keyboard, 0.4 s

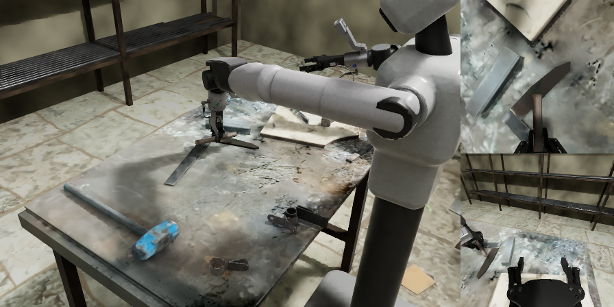R 270 561 1475, -90 25 35, 35 -2 94, 70. L -49 749 1283, -5 97 25, 38 25 -89, 17. Camera 796, 0 54 84, 100 0 0

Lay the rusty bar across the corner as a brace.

L> a1 f14 w1 x17
